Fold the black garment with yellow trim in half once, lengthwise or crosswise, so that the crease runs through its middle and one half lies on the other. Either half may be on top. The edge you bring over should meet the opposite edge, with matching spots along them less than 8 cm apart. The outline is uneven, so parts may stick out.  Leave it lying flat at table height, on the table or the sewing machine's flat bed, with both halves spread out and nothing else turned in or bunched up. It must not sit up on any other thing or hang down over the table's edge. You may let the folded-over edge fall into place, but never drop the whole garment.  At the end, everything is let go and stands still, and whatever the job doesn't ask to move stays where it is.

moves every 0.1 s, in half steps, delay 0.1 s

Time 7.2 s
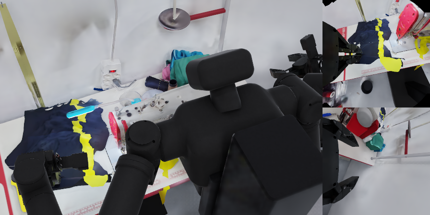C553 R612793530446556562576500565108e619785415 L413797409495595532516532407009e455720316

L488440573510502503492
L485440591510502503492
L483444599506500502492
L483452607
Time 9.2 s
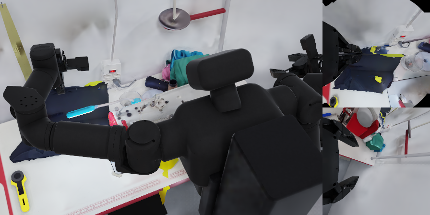C553 R612793530446556562576500565108e619785415 L403807505495597522522523405009e416720408

L504590532492482498492
L497578518494486498492
L497566512496490499492
L496550505496494499492
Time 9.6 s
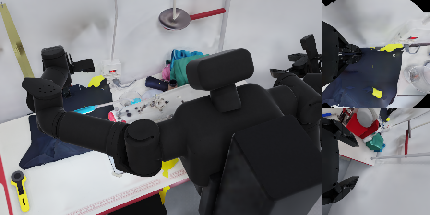C553 R612793530446556562576500565108e619785415 L403821510494598518531519407009e421726419

L499540502
L498526501
L498518499500498500492
L500510500
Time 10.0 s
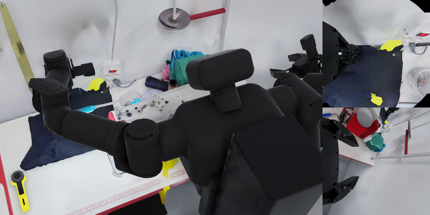C553 R612793530446556562576500565108e619785415 L403828511494598517533518407009e424730423

L502504501
hold
hold
L502502501500500500522
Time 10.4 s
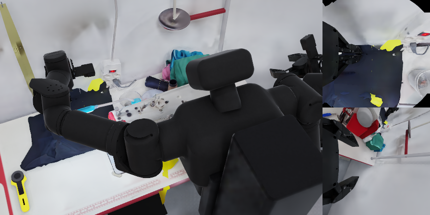C553 R612793530446556562576500565108e619785415 L403829511494598517533518407009e425730423

L502502501500500500522
L500502500500500500519
L500500500500500500508
hold
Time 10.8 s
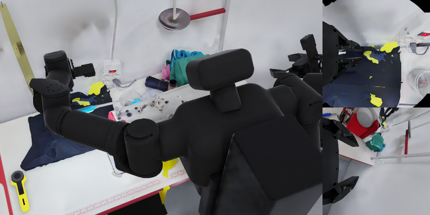C553 R612793530446556562576500565108e619785415 L403829511494598516533518407030e425731423

hold
hold
hold
L499478496500500500507
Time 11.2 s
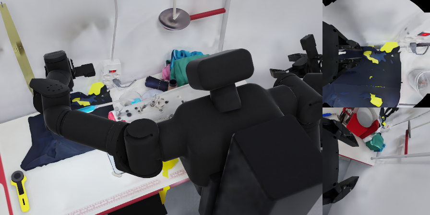C553 R612793530446556562576500565108e619785415 L403829511494598516533518407030e424730422

L498458491502500501507
L493430481504500501523
L493416473504500501520
L485412458504500501532
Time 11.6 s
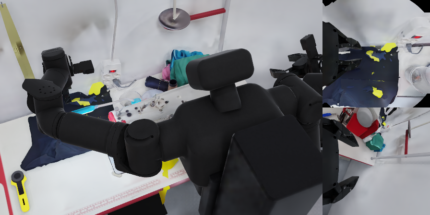C553 R612793530446556562576500565108e619785415 L402817507493598518534519408050e419725415

L482414445504500501523
L474424430501500502533
L471432426502500501523
L472448430502500501533
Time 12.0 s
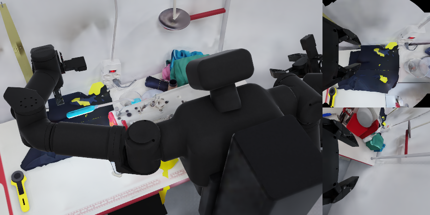C553 R612793530446556562576500565108e619785415 L398802493493598519533520408085e414718400

L473456439502500501524
L488476468500500500516
L494492490502500501506
hold
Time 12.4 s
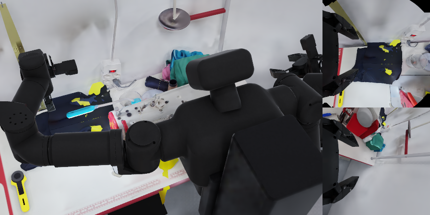C553 R612793530446556562576500565108e619785415 L395796486493598520533521408109e412716390

hold
hold
hold
hold
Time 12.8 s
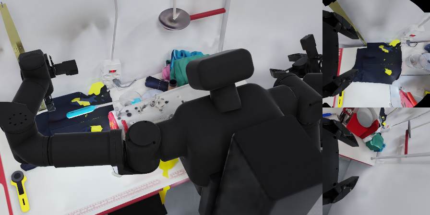C553 R612793530446556562576500565108e619785415 L395796486493598520533521408109e412716390

hold
hold
hold
hold
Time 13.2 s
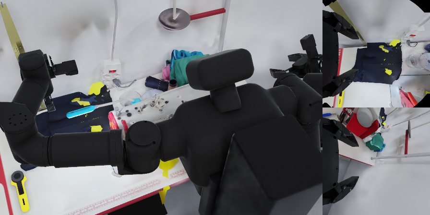C553 R612793530446556562576500565108e619785415 L395796486493598520533521408109e412716389

hold
hold
hold
hold
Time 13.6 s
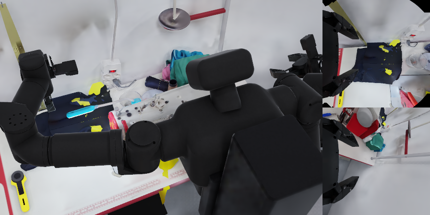C553 R612793530446556562576500565108e619785415 L395796486493598520533521408109e412716389

hold
hold
hold
hold
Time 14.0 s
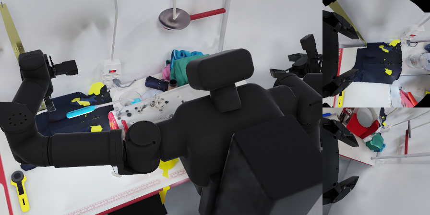C553 R612793530446556562576500565108e619785415 L395796486493598520533521408109e412716389

done
